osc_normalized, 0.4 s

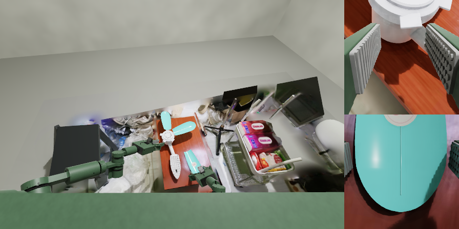R 424 -168 18, 49 10 -86, 37 -92 11, 81. L 583 77 100, 52 -53 -67, -54 -81 22, 40. Base. Camera 114 2 1010, 62 -1 -79, 0 -100 0

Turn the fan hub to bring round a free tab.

[0.015, 0.004, 0.008, 0.014, -0.012, 0.000, -0.43, 0.021, -0.039, -0.013, 0.011, 0.005, 0.071, 0.01, 0.000, 0.000, 0.000]
